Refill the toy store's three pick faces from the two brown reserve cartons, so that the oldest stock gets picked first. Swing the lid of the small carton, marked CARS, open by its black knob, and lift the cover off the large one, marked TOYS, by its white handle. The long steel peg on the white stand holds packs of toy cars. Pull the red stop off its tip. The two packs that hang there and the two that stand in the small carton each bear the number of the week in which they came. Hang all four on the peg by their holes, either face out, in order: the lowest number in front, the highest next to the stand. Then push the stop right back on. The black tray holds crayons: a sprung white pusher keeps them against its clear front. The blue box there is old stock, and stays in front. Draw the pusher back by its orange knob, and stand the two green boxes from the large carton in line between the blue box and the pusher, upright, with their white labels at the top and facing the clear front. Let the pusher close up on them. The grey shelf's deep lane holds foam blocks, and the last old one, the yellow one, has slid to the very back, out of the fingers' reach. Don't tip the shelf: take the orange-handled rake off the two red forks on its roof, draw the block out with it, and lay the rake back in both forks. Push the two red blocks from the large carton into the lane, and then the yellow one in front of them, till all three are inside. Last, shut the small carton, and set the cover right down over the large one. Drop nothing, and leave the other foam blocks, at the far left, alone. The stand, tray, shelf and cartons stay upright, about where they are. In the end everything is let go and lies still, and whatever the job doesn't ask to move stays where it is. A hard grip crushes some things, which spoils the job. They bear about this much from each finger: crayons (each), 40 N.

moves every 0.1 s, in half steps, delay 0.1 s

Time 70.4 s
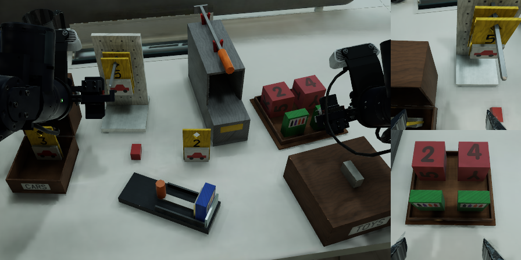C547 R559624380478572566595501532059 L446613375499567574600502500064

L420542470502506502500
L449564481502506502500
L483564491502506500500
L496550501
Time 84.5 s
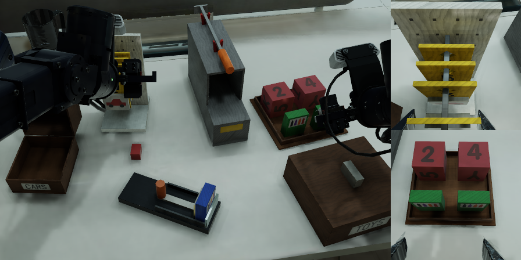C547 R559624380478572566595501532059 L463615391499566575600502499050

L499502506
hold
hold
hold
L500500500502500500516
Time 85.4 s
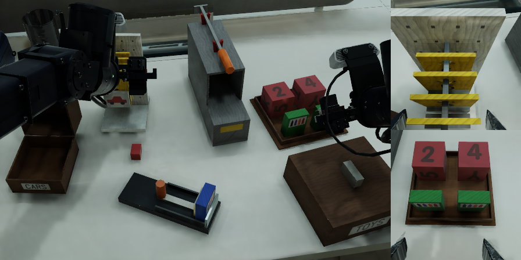C547 R559624380478572566595501532059 L463616393499566575600503499064

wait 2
L500498486
L503498474
L508496443
L511494417
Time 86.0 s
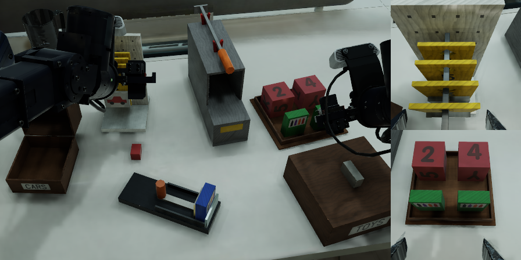C547 R559624380478572566595501532059 L463616391499567574600503498064

L514508421502496498500
L513522435502496498500
L517560462
L521584485
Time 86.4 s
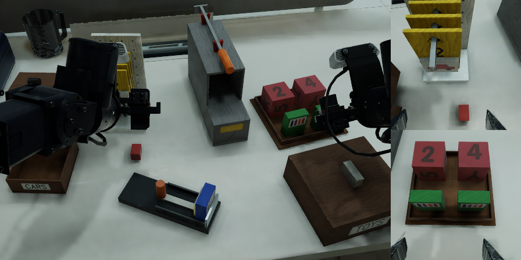C547 R559624380478572566595501532059 L466619374500568574600503498064

L523596506
L522600516
L515570517504496499500
L510544512504496499500
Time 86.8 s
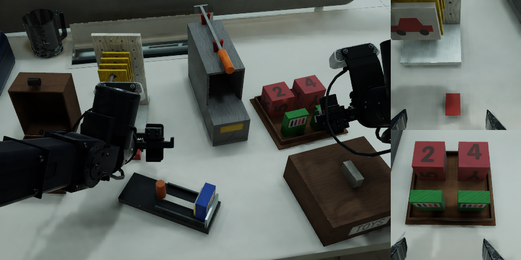C547 R559624380478572566595501532059 L470637374499568573600503498064

L503516509504496499500
L500510502
L498506500
L496506499
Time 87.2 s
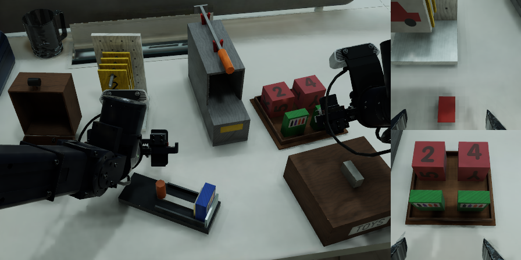C547 R559624380478572566595501532059 L471640375500566575600502499064

L498506500
L498506500
L498506500
L498504498
hold
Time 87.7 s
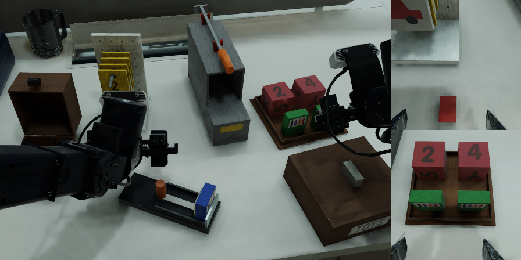C547 R559624380478572566595501532059 L471640375499567575600502500064

hold
hold
hold
L501518506500502500480
L502536513500502500480
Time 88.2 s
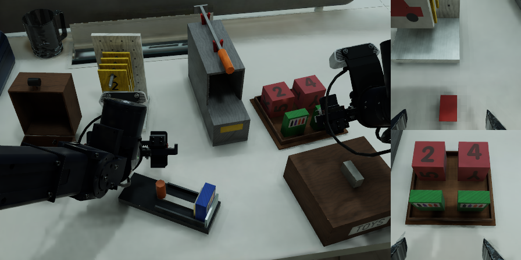C547 R559624380478572566595501532059 L471641375499566575600502500060

L501546516500502500489
L501544518
L502524513
L503506507
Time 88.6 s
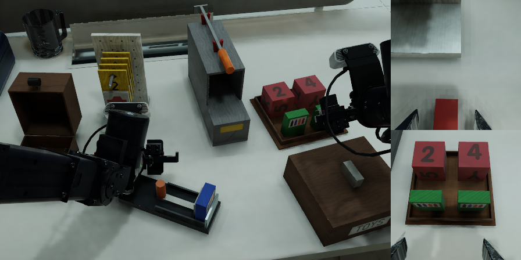C547 R559624380478572566595501532059 L471649377498567574600503500045

L503494505
L504496503
L504498503
L502498502
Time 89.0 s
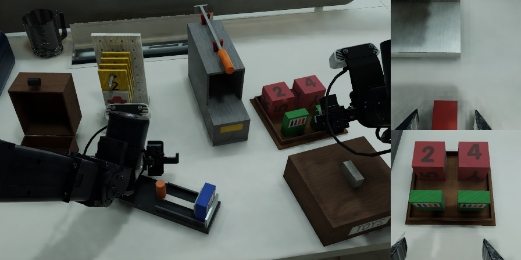C547 R559624380478572566595501532059 L471650378499567575600502500045

hold
hold
hold
hold
L500498500500500500460
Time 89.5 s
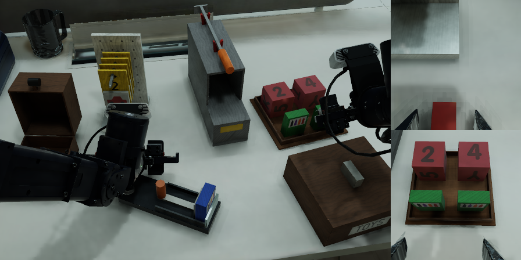C547 R559624380478572566595501532059 L471650378499567575600502499045

L500500500500500500460
L498486498500500500470
L494472497500500500484
L488436490500500500484
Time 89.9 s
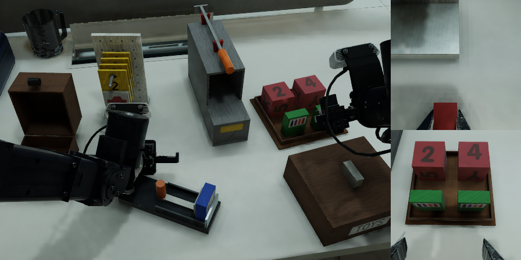C547 R559624380478572566595501532059 L471649378499567575600502499018

L482404487500500500484
L478380484
L475378479
L474398485
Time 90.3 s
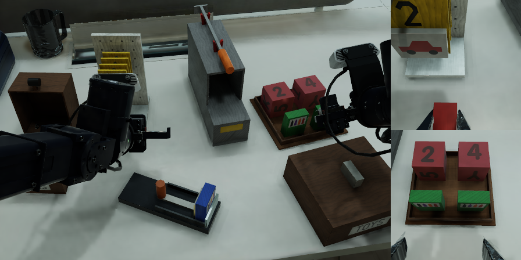C547 R559624380478572566595501532059 L468629377500565576600502499018

L473416493
L479456504
L484480511
L493498507
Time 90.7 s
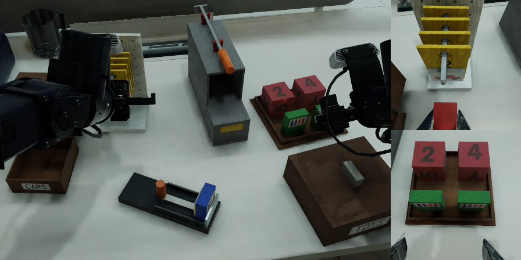C547 R559624380478572566595501532059 L464614378499565576600502499017

L498506502
L500504498
hold
hold
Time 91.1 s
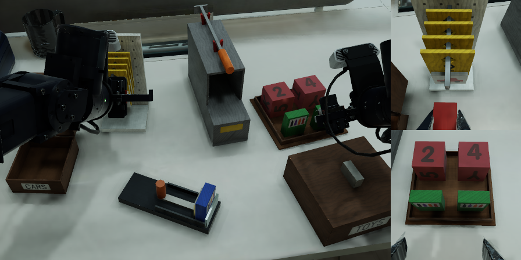C547 R559624380478572566595501532059 L463614379499566575600502499018

L501500506
L502500514
L500500520
L499502520
L499502520
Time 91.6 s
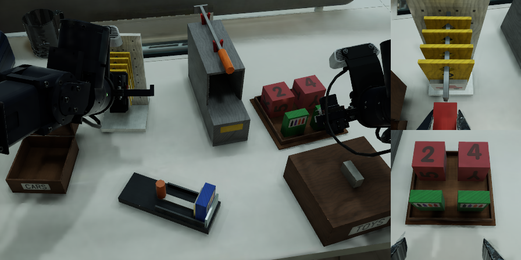C547 R559624380478572566595501532059 L463614382499566575600502499018

L500500520
L500498520
L501500518
L500500512
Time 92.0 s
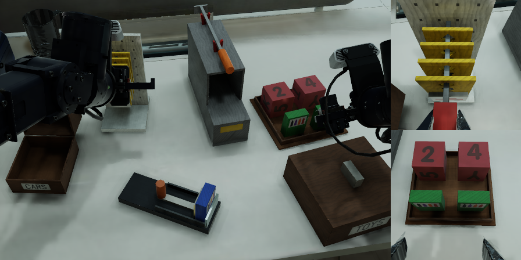C547 R559624380478572566595501532059 L463614385499567574600502499018

L499500504
hold
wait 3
L502498502502498500524
L502498502502498500524
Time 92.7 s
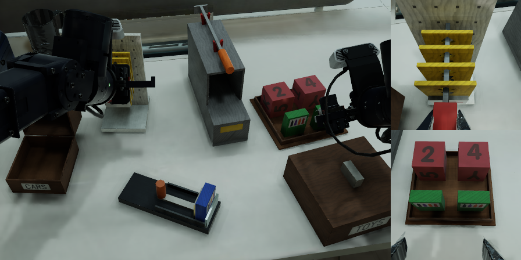C547 R559624380478572566595501532059 L463614386499567574600502499019

R493504505494500497500 L499490492502498500519
R486510510490500496500 L498484477
R472522521477502492500 L500470451496494497500
R460532530463502490500 L503458434491492494500
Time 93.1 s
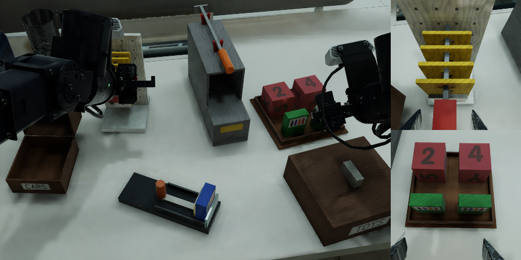C547 R558624382478573565595500532059 L463613385499566575600502499040

R458538533458502487500 L512476429476478486500
R461542528456502486500 L518498432463466477500
R473534516466502488500 L523522437453456469500
R483524505475502492500 L524538441447450466500
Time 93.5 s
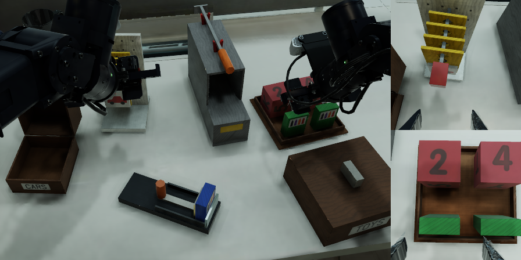C547 R548630391484588545595500532059 L467606374498576565599492513040

R496512497487502496500 L524546443443448468500
R501506494494502497500 L528544444443450466500
R503504494 L528540444445450466500
R501504496 L528538442445450466500
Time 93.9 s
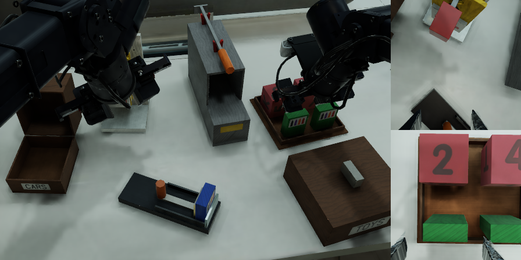C547 R547632391487592538595500532059 L472612367500592538587481546040

R501504496 L530538442443450466500
R501504496 L530538442443448468500
R501502496 L530544442443450468500
L530548444443450468500
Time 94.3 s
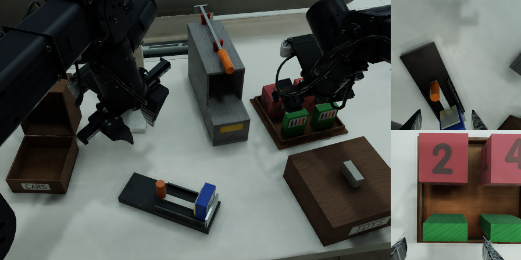C547 R547633391487592538595500531059 L478619359514599509564484576040

L526558454452458473500
L521568461461466479500
L514558476478480488500
L508544489489490494500
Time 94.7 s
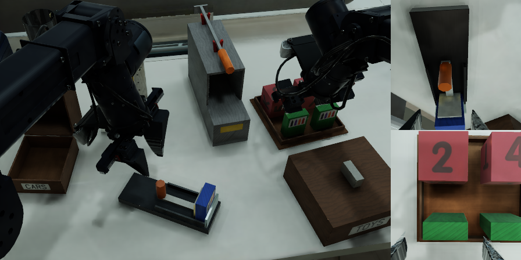C547 R547633391488592538595500531059 L482631352529595489542497591040

L501522494494496499500
L499508492
L498502487494498501500
L498502486494498501500
